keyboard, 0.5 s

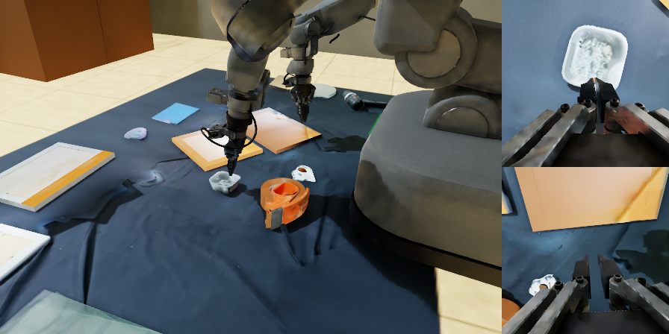R 186 501 1207, 8 99 -12, 82 0 57, 12. L -55 553 928, -14 99 5, 30 0 95, 3. Camera 610, 0 50 87, 100 0 0

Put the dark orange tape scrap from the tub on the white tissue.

L> d64 w17 e3 x3
